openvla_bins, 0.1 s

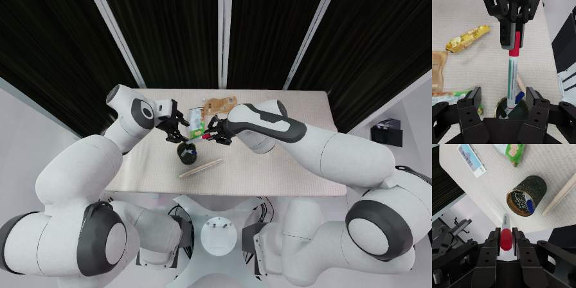R -29 -37 968, -73 22 64, 49 82 28, 16. L -124 -50 976, 59 32 74, -2 92 -38, 59. Camera 1139, 1 -38 -93

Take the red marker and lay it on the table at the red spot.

128 128 128 128 129 128 1 131 130 132 128 128 128 177
